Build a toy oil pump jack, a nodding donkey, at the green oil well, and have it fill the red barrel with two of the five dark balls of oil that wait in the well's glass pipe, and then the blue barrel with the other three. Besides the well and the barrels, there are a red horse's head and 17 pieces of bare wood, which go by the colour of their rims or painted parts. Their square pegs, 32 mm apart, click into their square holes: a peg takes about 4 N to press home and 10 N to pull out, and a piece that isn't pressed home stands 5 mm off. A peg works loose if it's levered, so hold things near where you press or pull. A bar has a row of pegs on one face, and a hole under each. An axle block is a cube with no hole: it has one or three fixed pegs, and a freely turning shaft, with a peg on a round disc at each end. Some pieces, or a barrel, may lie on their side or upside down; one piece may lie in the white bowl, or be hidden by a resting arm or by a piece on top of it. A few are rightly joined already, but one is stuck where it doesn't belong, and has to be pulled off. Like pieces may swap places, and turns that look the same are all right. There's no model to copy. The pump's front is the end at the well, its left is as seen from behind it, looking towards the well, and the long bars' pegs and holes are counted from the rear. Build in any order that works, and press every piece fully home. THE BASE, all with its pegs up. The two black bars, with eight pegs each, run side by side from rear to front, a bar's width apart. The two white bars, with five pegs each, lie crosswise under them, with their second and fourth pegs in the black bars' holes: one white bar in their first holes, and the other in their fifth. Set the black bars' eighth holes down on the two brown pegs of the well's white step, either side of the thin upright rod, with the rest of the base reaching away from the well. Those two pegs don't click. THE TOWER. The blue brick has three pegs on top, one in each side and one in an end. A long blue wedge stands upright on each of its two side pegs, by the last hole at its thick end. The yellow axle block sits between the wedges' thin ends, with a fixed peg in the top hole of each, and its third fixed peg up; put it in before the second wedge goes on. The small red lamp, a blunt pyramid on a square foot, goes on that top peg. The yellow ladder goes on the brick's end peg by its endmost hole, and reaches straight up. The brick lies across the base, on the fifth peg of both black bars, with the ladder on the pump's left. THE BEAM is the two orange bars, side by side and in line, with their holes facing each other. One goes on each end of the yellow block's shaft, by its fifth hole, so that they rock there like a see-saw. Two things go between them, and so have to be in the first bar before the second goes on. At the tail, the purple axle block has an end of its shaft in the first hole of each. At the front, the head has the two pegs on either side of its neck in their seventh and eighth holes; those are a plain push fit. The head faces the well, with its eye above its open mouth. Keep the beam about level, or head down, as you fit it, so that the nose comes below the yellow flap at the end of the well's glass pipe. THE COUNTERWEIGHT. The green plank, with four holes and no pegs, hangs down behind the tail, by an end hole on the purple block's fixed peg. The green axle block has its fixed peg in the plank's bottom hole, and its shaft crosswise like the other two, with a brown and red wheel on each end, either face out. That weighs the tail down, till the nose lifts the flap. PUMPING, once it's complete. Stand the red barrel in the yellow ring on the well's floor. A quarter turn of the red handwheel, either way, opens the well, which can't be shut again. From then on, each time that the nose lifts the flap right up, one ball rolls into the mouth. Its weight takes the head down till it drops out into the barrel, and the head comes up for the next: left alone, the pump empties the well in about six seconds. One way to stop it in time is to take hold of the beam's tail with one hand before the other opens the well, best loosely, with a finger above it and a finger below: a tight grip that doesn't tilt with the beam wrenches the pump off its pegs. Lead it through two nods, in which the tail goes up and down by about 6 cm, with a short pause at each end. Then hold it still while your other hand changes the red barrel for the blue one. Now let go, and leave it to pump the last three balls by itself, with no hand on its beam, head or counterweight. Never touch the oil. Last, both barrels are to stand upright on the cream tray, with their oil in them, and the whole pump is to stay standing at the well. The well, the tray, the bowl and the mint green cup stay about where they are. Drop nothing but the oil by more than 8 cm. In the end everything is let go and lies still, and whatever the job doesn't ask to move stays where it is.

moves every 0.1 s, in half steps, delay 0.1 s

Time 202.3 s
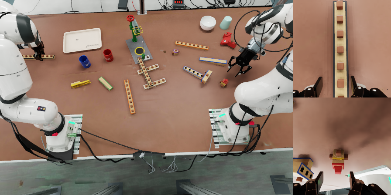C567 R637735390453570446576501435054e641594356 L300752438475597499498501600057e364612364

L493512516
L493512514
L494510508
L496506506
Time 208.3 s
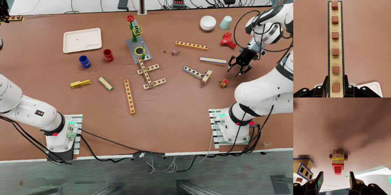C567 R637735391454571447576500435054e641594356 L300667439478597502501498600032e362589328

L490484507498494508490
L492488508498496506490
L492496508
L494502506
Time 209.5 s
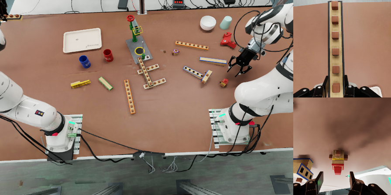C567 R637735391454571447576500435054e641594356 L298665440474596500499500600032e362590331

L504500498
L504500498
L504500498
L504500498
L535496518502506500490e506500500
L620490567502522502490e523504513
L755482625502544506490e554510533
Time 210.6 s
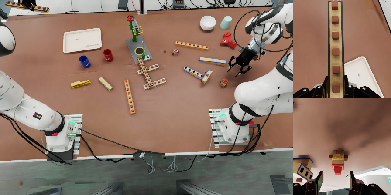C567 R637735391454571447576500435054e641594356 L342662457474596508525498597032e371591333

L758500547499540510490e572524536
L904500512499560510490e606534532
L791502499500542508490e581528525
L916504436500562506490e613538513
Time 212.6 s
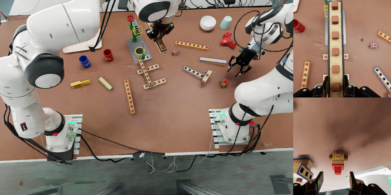C567 R637735391454571447576500435054e641594356 L511665402491597524593500536032e414604328

L506504504
L506504500
L502500498
hold
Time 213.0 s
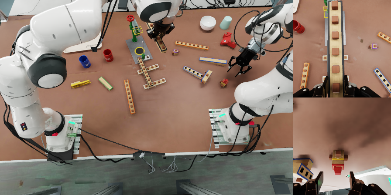C567 R637735391454571447576500435054e641594356 L512666403490597524593500536032e415605329

L500496496
L498498496
hold
hold
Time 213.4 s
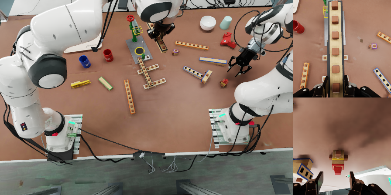C567 R637735391454571447576500435054e641594356 L513665402490596524593500535032e415605329

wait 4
L500514500
R498498500 L502528502
L508556504
L516580509
L519584511
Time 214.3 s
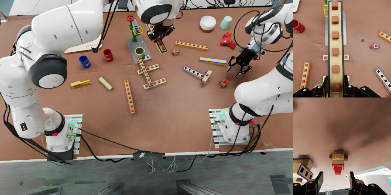C567 R637735391454571446576500435054e641594356 L512669402489597524593501536032e415606329

L519592513
L519594513
L517598513504500498490
L513572511
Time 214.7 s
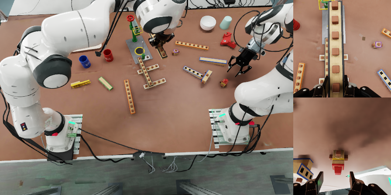C567 R637735391454571446576500435054e641594356 L514682403489596524593502536032e417608330

L512572509
L510576507
L510586507
L506570506
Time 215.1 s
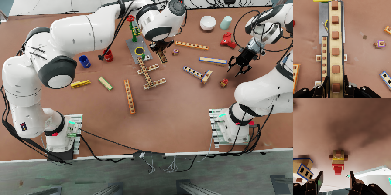C567 R637735391454571446576500435054e641594356 L515694404489596525593502536032e419610331

L504576504
L504580504
L502590504
L502570502
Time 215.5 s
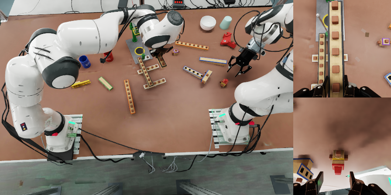C567 R637735391454571446576500435054e641594356 L515705404488596525593502536032e421612332

L500574502
L498578500
L496588500
L496570500
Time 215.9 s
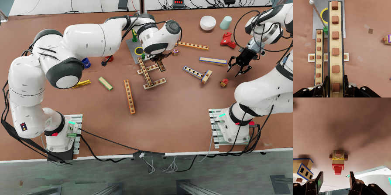C567 R637735391454571446576500435054e641594356 L515716404488596525593502536032e423614333

L494574498500502496490
L494570498
L492568498
L492564498
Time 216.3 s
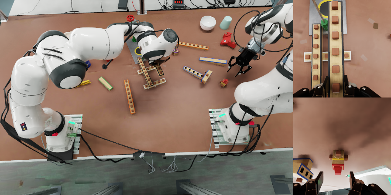C567 R637735391454571446576500435054e641594356 L513727403489596525594502535032e424616334

L494554498
L496546500
L498536500
L500530502
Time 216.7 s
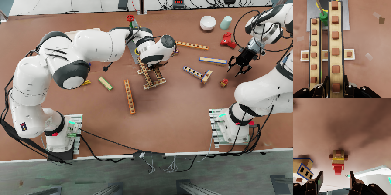C567 R637735391454571446576500435054e641594356 L512735402489596524594502535032e425618334

L500526502
L500524502
L502520502
L502520502
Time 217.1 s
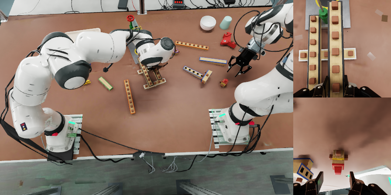C567 R637735391454571446576500435054e641594356 L512738402489596524594502535032e426619335

L502522502
L502518504
L502514504
L502510504
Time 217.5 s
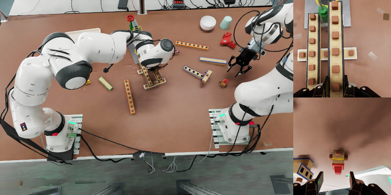C567 R637735391454571446576500435054e641594356 L511740402489596524594502535032e426619335

L504508504
L504506504
L502506502
L500506502
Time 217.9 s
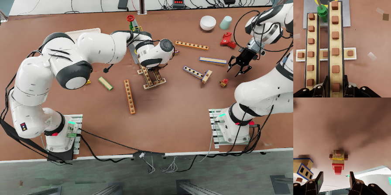C567 R637735391454571446576500435054e641594356 L512741402490596525594501535032e426620335

hold
hold
hold
hold
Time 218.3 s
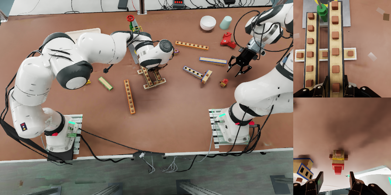C567 R637735391454571446576500435054e641594356 L512741402490596525594500535032e427620335

hold
L502504500
L502508500498500500490
L502514500
L504520500
L504518500
L506514500
L506508502
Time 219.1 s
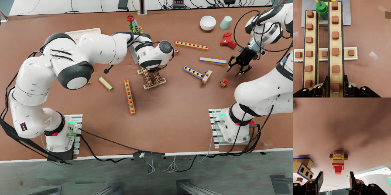C567 R637735391454571446576500435054e641594356 L511744402490596525594501535032e427621335

L506504502
L506502502
L506504502
L506504502
L506506502
L506506502
L506506502
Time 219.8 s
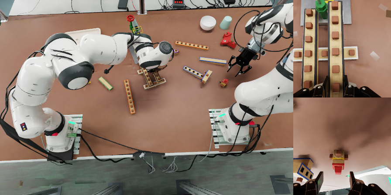C567 R637735391454571446576500435054e641594356 L511745402490596525594501535032e427621336

L506506502
L506506502
L506506502
L504506502
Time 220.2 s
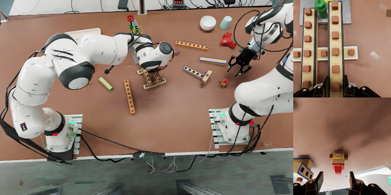C567 R637735391454571446576500435054e641594356 L512745402490596525594500535032e428622336

L502506502
L502504500
L502504500
L500504500
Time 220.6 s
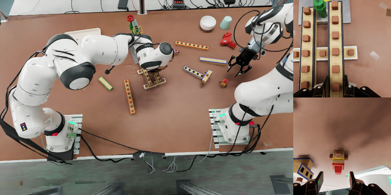C567 R637735391454571446576500435054e641594356 L512746402490596525594501535032e428622336

hold
L500504500
L500504500
L500504502
L500504502
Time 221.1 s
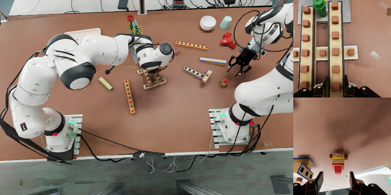C567 R637735391454571446576500435054e641594356 L512747402490596525594500535032e428623336

L500504502
L502504502
L502504500
L502504500
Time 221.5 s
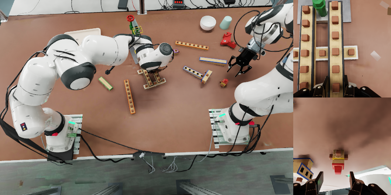C567 R637735391454571446576500435054e641594356 L512747402490596525594500535032e428623336

L502504500
L500506500
L500506500
L500506500
L500506500
L500504500
hold
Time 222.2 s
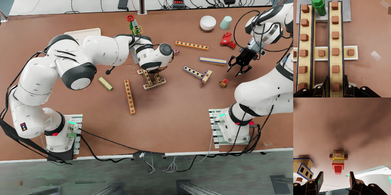C567 R637735391454571446576500435054e641594356 L512748402490596525594500535032e429624336

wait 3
L500502498
L500504498
L500506498
L500508498
L500510498
L500512498
L500516498
L500520498
L500524498
L500528498
L500532498
L500536498
L500538498
L500542498
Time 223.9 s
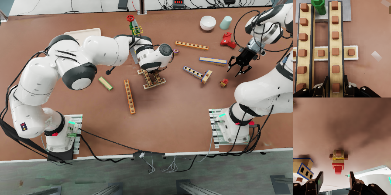C567 R637735391454571446576500435054e641594356 L512749402490596525594500535032e429624337

L500544498
L500546498
L500544498
L500544498
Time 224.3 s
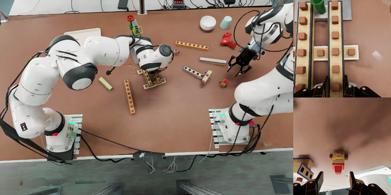C567 R637735391454571446576500435054e641594356 L512750402491596525594500535032e429625337

L500544498
L500544498
L500544498
L500544498
L500536498
L500526498
L500516498
L500506500
L500502500
L500498500
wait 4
L500498498500500500514
L500498498500500500511
L500498498500500500511
L500498498500500500506
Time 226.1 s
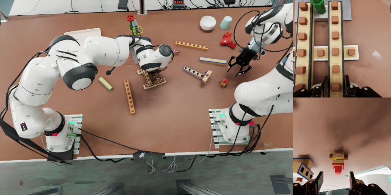C567 R637735391454571446576500435054e641594356 L512750402491596525594500535040e429625337

hold
L496502498
L496502498
L496502498
L496502496
L496502496
L496502498
L496502498
L496500498
L496500498
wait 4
R502500500 L500490496
L502484496
L505464490
L505446486
L507424482
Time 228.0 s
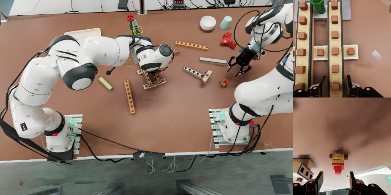C567 R637735391454571447576500435054e641594356 L512750402491597524594500535043e429624337

L505412482
L503424484
L499434486
L497446486
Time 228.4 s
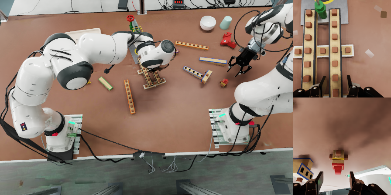C567 R637735391454571447576500435054e641594356 L514740401491596525594500535043e427620335

L495454488
L495460488
L495462488
L495470488
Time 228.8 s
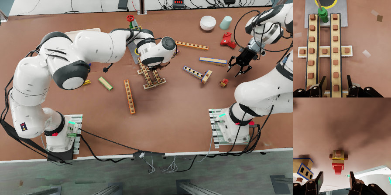C567 R637735391454571447576500435054e641594356 L514734400491596525593500536043e425618334

L495472488
L495472490
L495470490
L495468490
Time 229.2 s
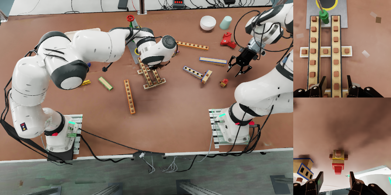C567 R637735391454571447576500435054e641594356 L514732400491596525593500536043e425616333

L497472490
L497476490
L497482490
L497486490
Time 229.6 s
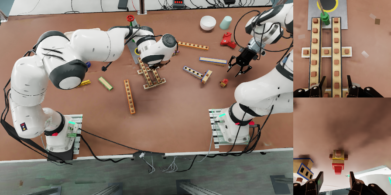C567 R637735391454571447576500435054e641594356 L514730400490596525593500536043e424616333

L497488490
L497488490
L497488490
L496490492
L496494494
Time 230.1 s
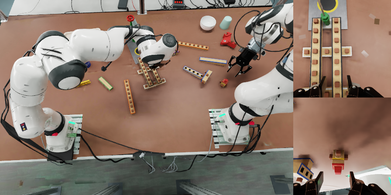C567 R637735391454571447576500435054e641594356 L514728400490596525594500535043e424615333

L496500496
L496502498
hold
hold
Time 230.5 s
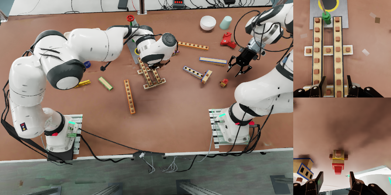C567 R637735391454571447576500435054e641594356 L513728398490597524594501535043e423614332

L502500504
L504500504
L504500502
L504500502
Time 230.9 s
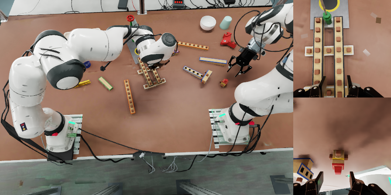C567 R637735391454571447576500435054e641594356 L513728399490596524594501535043e423614332

L506500500
L506500502
L504500502
L504500502
L504500502
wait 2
R498504496
R494510492
R487520483
R479532475
R474540468
R470542468
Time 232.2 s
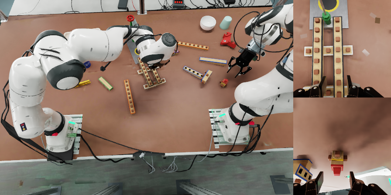C567 R637737389454571447576500435054e641594356 L513728399491596525594500535043e423614332

R467538474
R467534480
R469532486
R471530488
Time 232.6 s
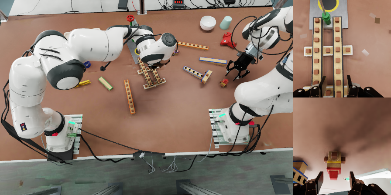C567 R635740385455571447576500435054e641594356 L514728399491596525594500535043e423614332

R473528488
R475528490
R475530490
R474528492
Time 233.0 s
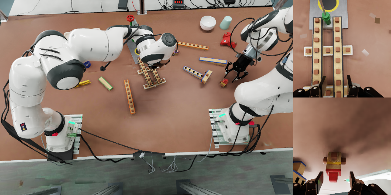C567 R634742384455572447576500435054e640594356 L514728399491596525594500535043e423614332

R476528493
R478524495
R480522497
R482520499
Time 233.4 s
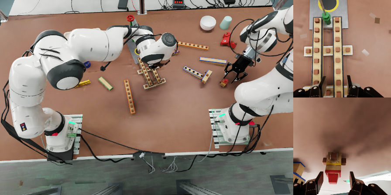C567 R633743383455572447576500435054e640594357 L514728399491596525594500535043e423614332

R482520499
R482520499
R484518497
R490514497
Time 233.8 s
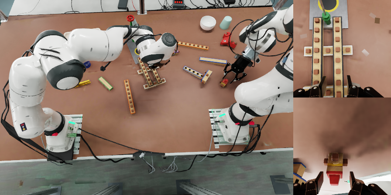C567 R632744383454571447576500435054e640595357 L514728399491596525594500535043e423614332

R494508500
hold
R502496504
R502494506
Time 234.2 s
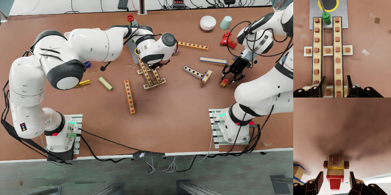C567 R630746382454570446576500435054e640596360 L514728399491596525594500535043e423614332

R504494506
R502494504
R502494502
R500496500
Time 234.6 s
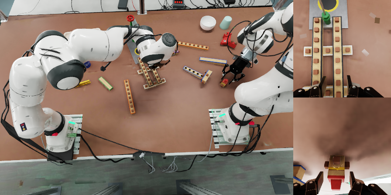C567 R631746383454571447576500435054e640596360 L514728399491596525594500535043e423614332

R500496498
R500496498
R500496498
R500496498498500500460
R500496498498500500460
R500496498498500500460
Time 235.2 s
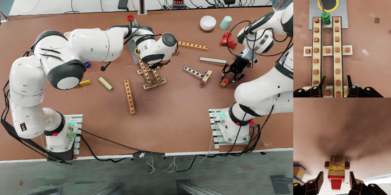C567 R631746383454571447576500435046e640596360 L514728399491596525594500535043e423614332

R500496498498500500463
R500496498498500500470
R502496498500500498470
R502498500500500498470
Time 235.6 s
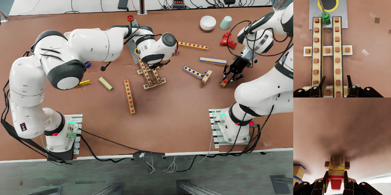C567 R630746383454570446576500435031e640596359 L514728399491596525594500535043e423614332

hold
hold
hold
hold
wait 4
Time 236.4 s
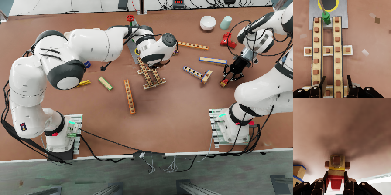C567 R631745383454571446576500435031e640596359 L514728399491596525594500535043e423614332

R502500496
R500500496
R500500496
R500500496
R500500496
R500500496
R500500496
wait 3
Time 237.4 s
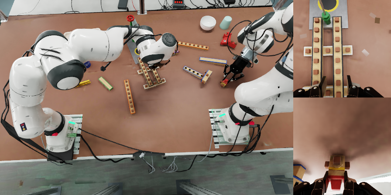C567 R631745383454571446576500435031e640595359 L514728399491596525594500535043e423614332

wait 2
L500494498500504498500
L502490498500510498500
R502492500 L506476494502522498509
R502484500 L508464494504534498509
R500464500 L510448493506546498516
